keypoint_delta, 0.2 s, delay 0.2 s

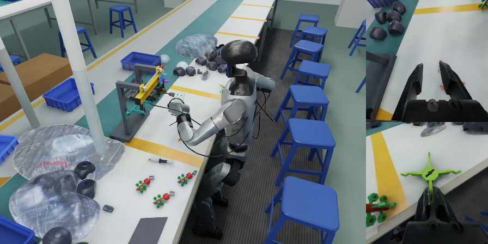R 314 875 1405, -53 59 60, 79 9 61, 6. L -34 785 1068, 2 63 78, 97 18 -16, 29. Camera 893, 0 63 78, 100 0 0

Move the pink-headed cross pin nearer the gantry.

R500500500504501504495500496 L506522561526560399522572422
